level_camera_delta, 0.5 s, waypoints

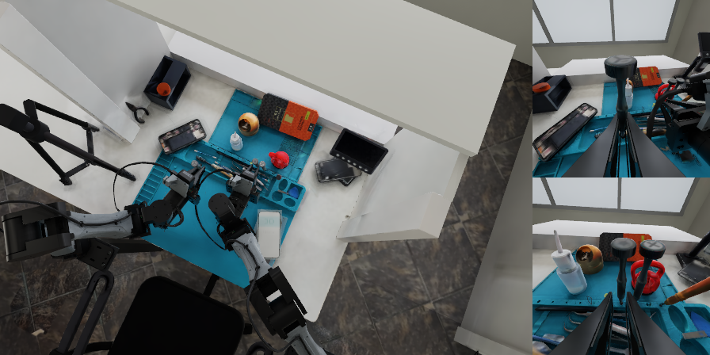R -34 1033 229, 40 23 89, 92 -5 -40, 19. L -185 961 216, 54 18 82, 84 -1 -55, 10. Camera 1098, 0 98 20, 100 0 0

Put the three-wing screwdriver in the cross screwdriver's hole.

R509475459509502505499 L500500500500500500490
